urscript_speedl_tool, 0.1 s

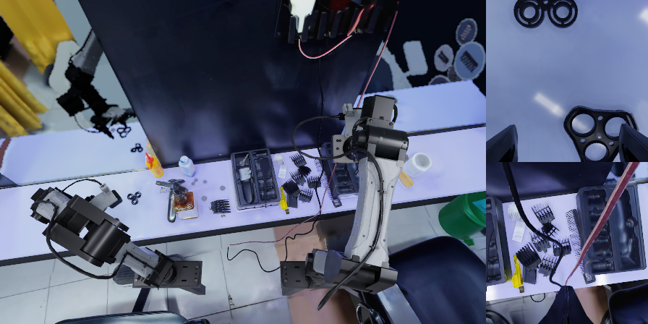R 255 686 386, -1 89 45, 100 0 1, 0. L -454 941 285, 22 95 24, 70 1 -71, 69. Camera 984, -1 89 46, 100 1 0

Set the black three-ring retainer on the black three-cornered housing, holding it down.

speedl(in_tool([0.000, 0.000, 0.000, 0.00, 0.00, 0.00]), a=5) # right
rq_move(255) # right
speedl(in_tool([0.105, -0.014, 0.061, 0.01, 0.12, 0.05]), a=5) # left
rq_move(74) # left
